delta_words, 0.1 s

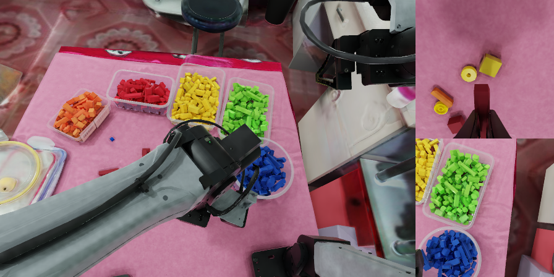R 256 247 253, -6 88 48, 99 0 13, 98. L 16 475 87, 0 100 1, -28 1 -96, 9. Camera 560, 8 89 45, 100 -9 0

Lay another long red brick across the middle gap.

R tipaway 0 L left 27 up 15 away 19 tipaway 2 ccw 27 tipright 2 close 6
